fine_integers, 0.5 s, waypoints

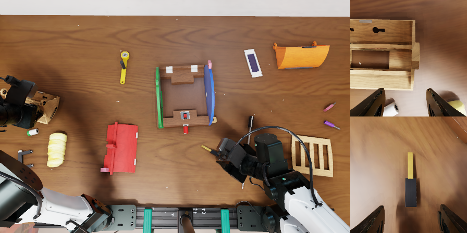R 184 -119 33, 37 56 -75, 86 -51 4, 48. L 309 478 91, 38 -7 -92, -24 -97 -3, 38. Camera 63 34 786, 32 0 -95, 1 -100 0
18421,-11918,3306,-23095,-13448,-9102,4795,30892,47766,9090,30332,-3854,6176,3791

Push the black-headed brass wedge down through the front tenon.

18447,-11967,3374,-23079,-13471,-9193,4772,31086,47180,7963,30002,-4007,6001,3780
